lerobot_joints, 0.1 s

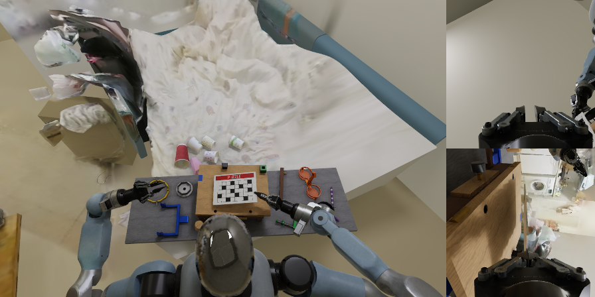R joints -153 18 98 132 -36 24 17, 352 -152 260, 56 81 -18, 2 21 98, 3. L joints 66 -32 -47 -99 -69 -31 80, 356 230 390, 11 -95 28, -74 -27 -62, 16. Camera -92 0 1296, 56 -2 -83, -5 -100 -2
{"right_j1.pos": -152.5, "right_j2.pos": 17.8, "right_j3.pos": 97.6, "right_j4.pos": 132.4, "right_j5.pos": -35.6, "right_j6.pos": 23.9, "right_j7.pos": 17.5, "right_grip.pos": 3, "left_j1.pos": 65.7, "left_j2.pos": -32.3, "left_j3.pos": -46.8, "left_j4.pos": -99.4, "left_j5.pos": -69.0, "left_j6.pos": -31.1, "left_j7.pos": 79.8, "left_grip.pos": 15}

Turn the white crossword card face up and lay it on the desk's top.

{"right_j1.pos": -153.2, "right_j2.pos": 17.7, "right_j3.pos": 96.1, "right_j4.pos": 132.0, "right_j5.pos": -37.3, "right_j6.pos": 23.2, "right_j7.pos": 19.1, "right_grip.pos": 0, "left_j1.pos": 65.7, "left_j2.pos": -32.3, "left_j3.pos": -46.8, "left_j4.pos": -99.4, "left_j5.pos": -69.0, "left_j6.pos": -31.1, "left_j7.pos": 79.8, "left_grip.pos": 16}
